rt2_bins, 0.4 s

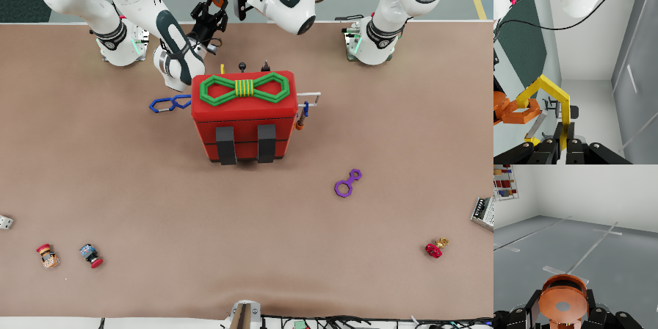R -41 -94 251, -82 45 34, -48 -88 0, 54. L -55 -65 352, -69 -73 -1, 0 -1 100, 9. Camera 863 31 1039, -33 -2 -94, -1 100 -2

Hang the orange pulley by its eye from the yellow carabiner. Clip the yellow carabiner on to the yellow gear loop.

0 128 128 128 128 128 128 214 128 128 127 128 128 128 255
